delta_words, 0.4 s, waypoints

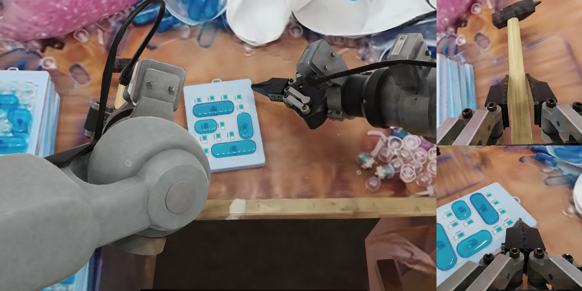R 43 672 404, -75 53 40, 47 0 88, 0. L -137 657 354, -27 77 57, 91 40 -11, 16. Camera 708, -1 90 43, 100 1 0

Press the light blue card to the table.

R left 10 down 6 away 2 tipaway 0 L right 40 up 30 near 40 tipnear 1 cw 1 tipright 18 close 16
